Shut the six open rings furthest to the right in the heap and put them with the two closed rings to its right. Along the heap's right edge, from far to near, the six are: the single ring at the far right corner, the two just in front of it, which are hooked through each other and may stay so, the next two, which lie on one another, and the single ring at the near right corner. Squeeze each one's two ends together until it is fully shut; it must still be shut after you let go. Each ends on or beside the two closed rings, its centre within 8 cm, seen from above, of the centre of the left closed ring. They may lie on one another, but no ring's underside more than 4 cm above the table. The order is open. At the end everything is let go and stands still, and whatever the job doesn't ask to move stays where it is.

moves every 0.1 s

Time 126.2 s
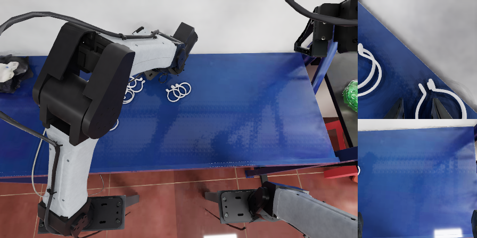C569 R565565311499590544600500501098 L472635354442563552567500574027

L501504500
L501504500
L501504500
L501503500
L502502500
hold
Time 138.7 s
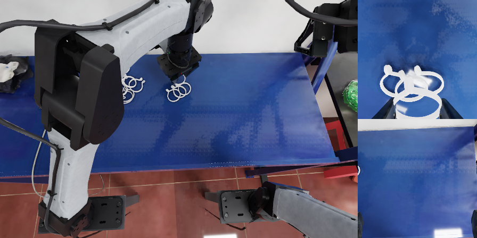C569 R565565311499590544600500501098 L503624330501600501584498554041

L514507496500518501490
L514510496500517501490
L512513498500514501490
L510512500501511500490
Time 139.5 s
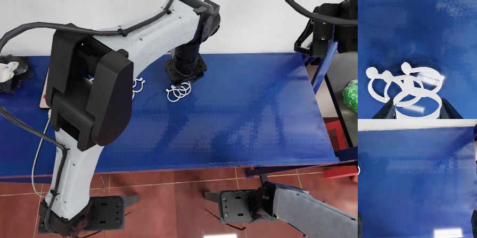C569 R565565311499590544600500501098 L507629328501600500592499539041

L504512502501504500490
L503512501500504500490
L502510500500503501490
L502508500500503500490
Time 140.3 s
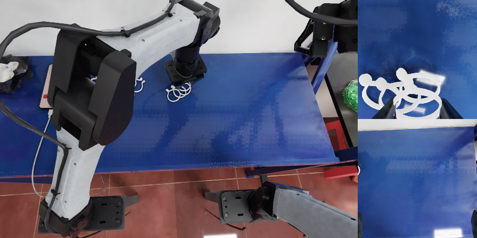C569 R565565311499590544600500501098 L508631329501600501593498537041

L502504499
L501503499
hold
hold
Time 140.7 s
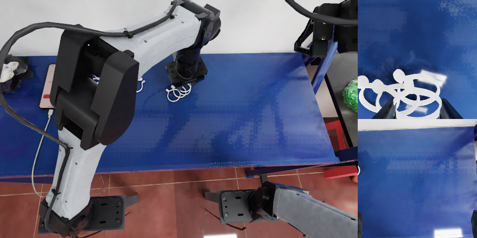C569 R565565311499590544600500501098 L508632329501600501593499536041

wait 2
L500499500500500500514
L500499500500500500514
L500499500500500500513
hold
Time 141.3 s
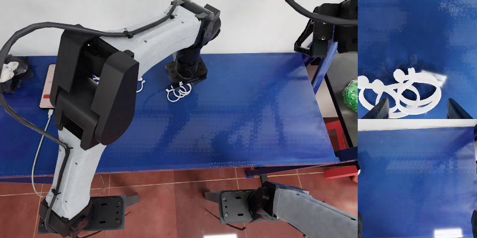C569 R565565311499590544600500501098 L508632329501600501593499536054

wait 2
L499495500
L499490500500501500500
L496482501501506500500
L493473502501511500500
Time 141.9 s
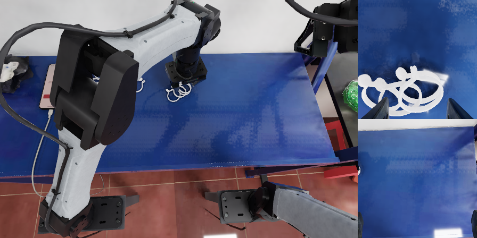C569 R565565311499590544600500501098 L508632328500600499594500533054

L488470503501517500500
L482469504502522499500
L475471504502525499492
L471470505503526498492
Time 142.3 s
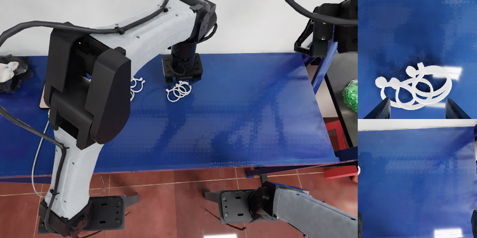C569 R565565311499590544600500501098 L503628329500600498599500513049

L470471504503528498488
L471475503503529498492
L472478503503529499487
L472480503503529499491
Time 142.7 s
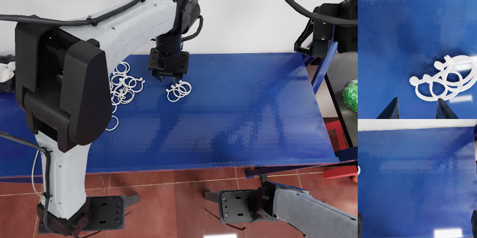C569 R565565311499590544600500501098 L495625329500600497599499487033

L472481504503529498495
L472481505503529498500
L472481506504529497500
L473482506504529497500
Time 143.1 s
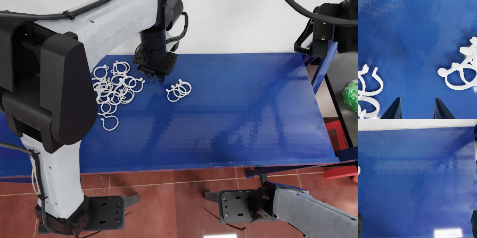C569 R565565311499590544600500501098 L486624330500600496592498461031

L473483506505530497500
L474483507505530497500
L474484507505530497500
L475484508505530497500
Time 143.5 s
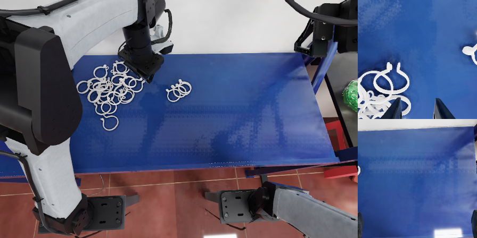C569 R565565311499590544600500501098 L477624330500600495578497437031

L474485507505529497500
L474486507505529497500
L474487507505529497500
L475487507505530497500
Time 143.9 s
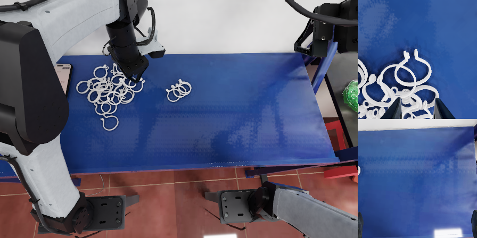C569 R565565311499590544600500501098 L468624331500600494558496419031

L476488507505529497500
L478489506505527497500
L483488506505522497500
L487489506505519497500
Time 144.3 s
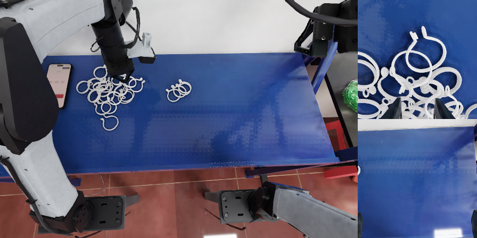C569 R565565311499590544600500501098 L461625332499600494537495407031

L490489506506516497500
L491490505505514497500
L491490505505512497500
L492489506506510497500
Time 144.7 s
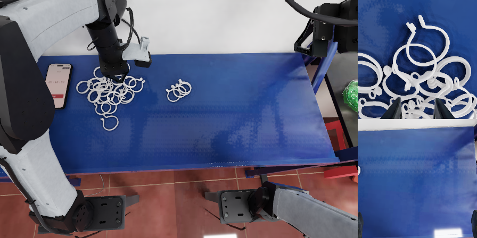C569 R565565311499590544600500501098 L459626332499600494525495403031

L493491505505509497500
L493491504505509497500
L495489505505507497500
L497489504505505497500
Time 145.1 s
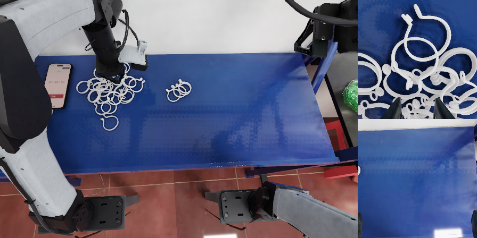C569 R565565311499590544600500501098 L456627333499600494516495401031

L499487505505502497500
L500487504505501497500
L500486504505500497500
L500486504505499498500
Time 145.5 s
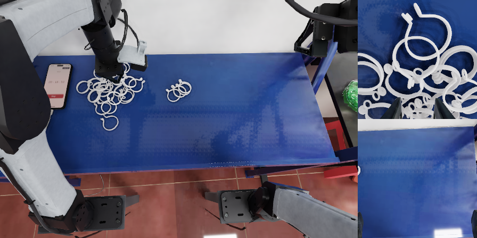C569 R565565311499590544600500501098 L456627333500600496514496401031

L501488503504499498500
L502492502502499498500
L502498500
hold
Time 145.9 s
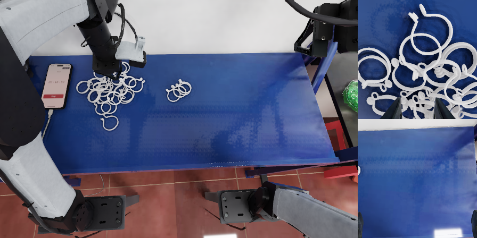C569 R565565311499590544600500501098 L456624334501600499514499401031

hold
hold
hold
hold
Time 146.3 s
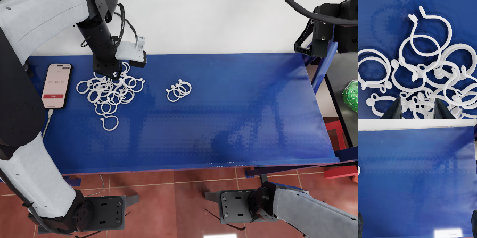C569 R565565311499590544600500501098 L456624334502600499514499401031

hold
L501509500
L502514500
L502519500500501500500
L503521499
L503518500
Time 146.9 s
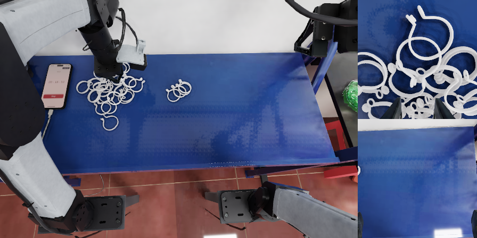C569 R565565311499590544600500501098 L456627333502600499514499401031

L503517501
L502517501
L502519499
L502518499
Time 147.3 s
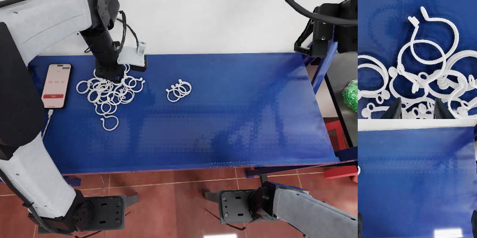C569 R565565311499590544600500501098 L456629334502600501514501401031

L502518499
L501517499
L501516498
L501514497
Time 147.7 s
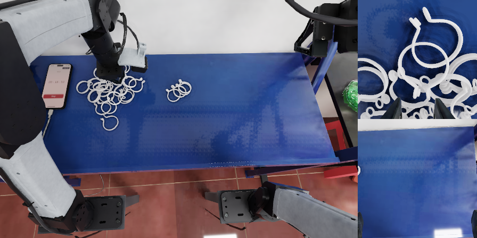C569 R565565311499590544600500501098 L456630334502600501514501401031

L502513497
L502513497497501501500
L501512497497501501500
L501511497
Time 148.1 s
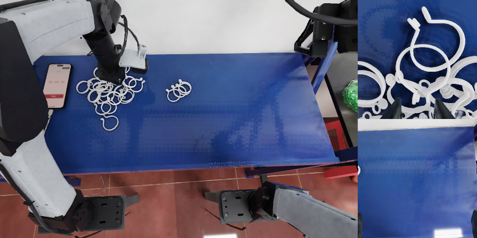C569 R565565311499590544600500501098 L456632334502600500514499401031

L501506498
hold
hold
hold
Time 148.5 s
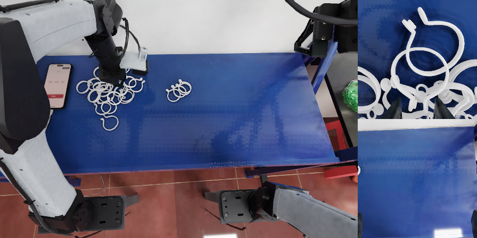C569 R565565311499590544600500501098 L457633334502600499514498401031

hold
L499499500500500500485
L499499500500500500485
L499499500500500500492
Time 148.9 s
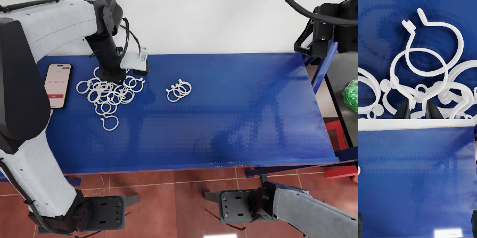C569 R565565311499590544600500501098 L457633333502600499514498401017

hold
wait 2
L499499500500499500493
L499499500500499500493
hold
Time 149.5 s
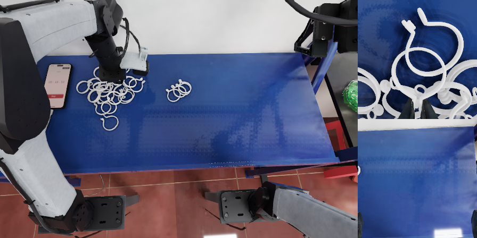C569 R565565311499590544600500501098 L457633333502600499514498401009

hold
hold
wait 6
L500499500500500500491
L500500500500500500491
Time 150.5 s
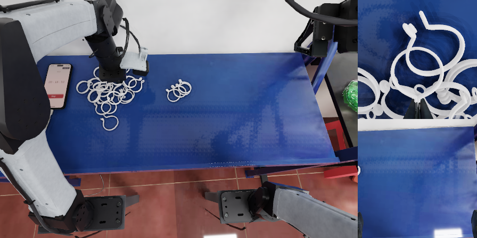C569 R565565311499590544600500501098 L457633333502600498514498401003

L500500501
hold
hold
hold
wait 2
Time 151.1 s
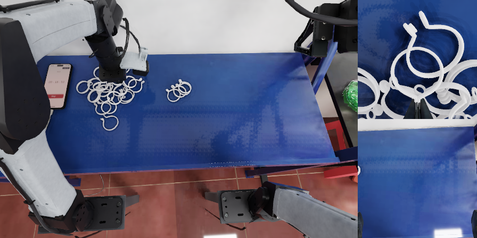C569 R565565311499590544600500501098 L457633333502600498514498401003

hold
hold
hold
hold
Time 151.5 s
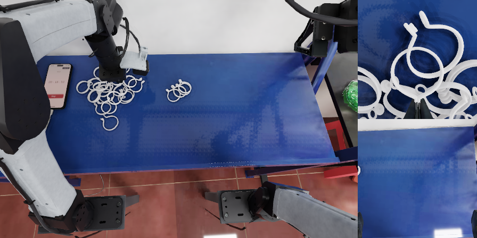C569 R565565311499590544600500501098 L457633334502600499514499401003

hold
L500500500500500500514
L500500500500500500514
L500500500500500500511
hold
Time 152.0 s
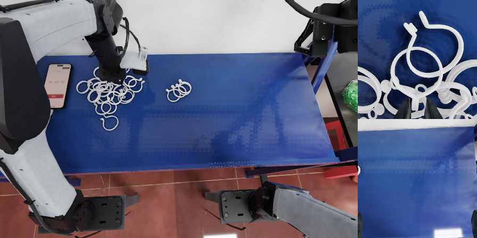C569 R565565311499590544600500501098 L457633334502600499514499401016

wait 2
L501496500
L501492500
L505486501500495500500
L508481500500491500500
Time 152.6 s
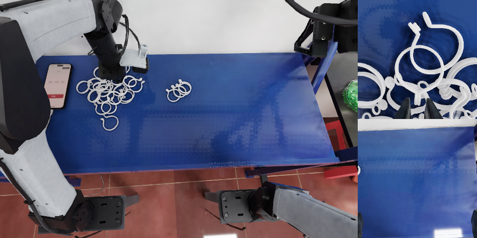C569 R565565311499590544600500501098 L457632334502600499515499401016

L517482501500485500500
L525485500499481500500
L530492501499478500507
L531499501498476500507
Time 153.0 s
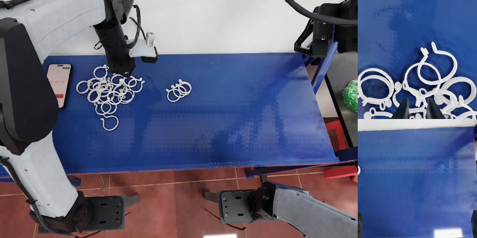C569 R565565311499590544600500501098 L465626336502600501531500405020

L527507500498475500511
L524510500498475500507
L516507499499481500500
L511506501500485500507
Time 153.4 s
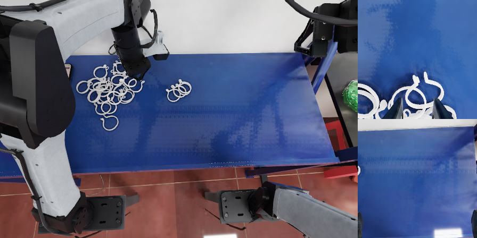C569 R565565311499590544600500501098 L471628336502600499548498412029

L509505502500488500507
L507509502501491500505
L506512502501495500500
L504511501
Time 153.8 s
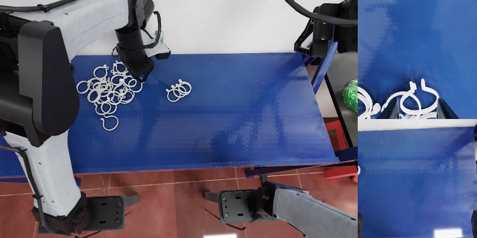C569 R565565311499590544600500501098 L473630336502600499557498418036

L502513500
L501514499
L501515499
L501514499
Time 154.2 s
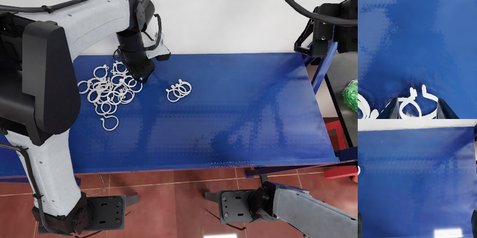C569 R565565311499590544600500501098 L473632336502600499557498418036

L501513499
L501512499
L501510499
L501509498
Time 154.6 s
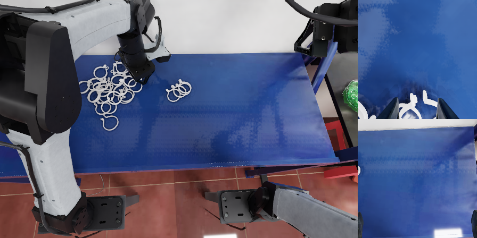C569 R565565311499590544600500501098 L473634337502600499557498418036

L501507498
L501507498
L501506498
L501506498
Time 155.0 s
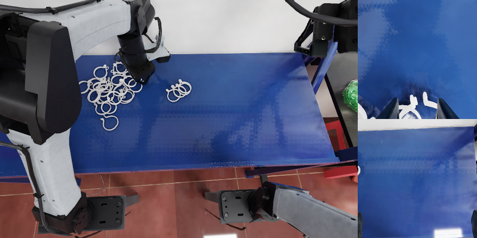C569 R565565311499590544600500501098 L473635336502600499558498418036

L501505498
L501503499
hold
hold
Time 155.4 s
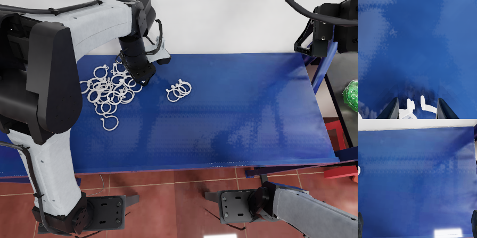C569 R565565311499590544600500501098 L473636336502600499557498418036

hold
hold
L499500500500500500464
L499500500500500500464
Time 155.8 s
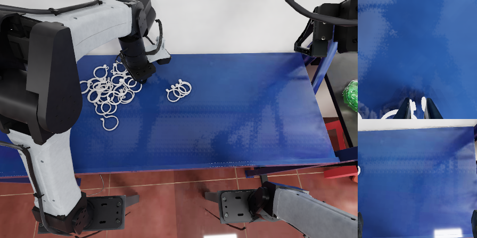C569 R565565311499590544600500501098 L473636336502600499557498418010

L500500500500500500485
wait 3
L501499500
L502498501
L506497502
L510496503
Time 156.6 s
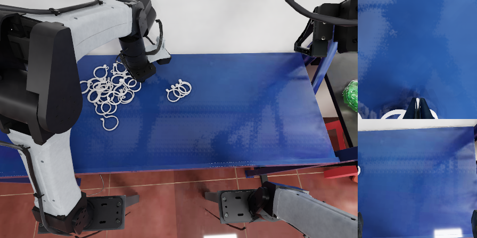C569 R565565311499590544600500501098 L474636336501600499557498418004

L516496506
L519496506
L525496504
L529496501
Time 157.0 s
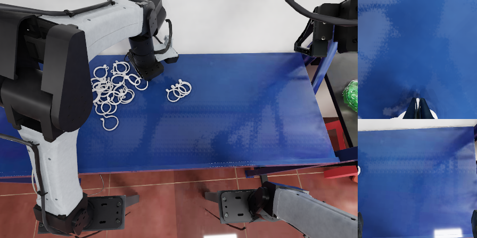C569 R565565311499590544600500501098 L480636338502600500557499418004

L534496501
L534496502
L528496503
L522496504
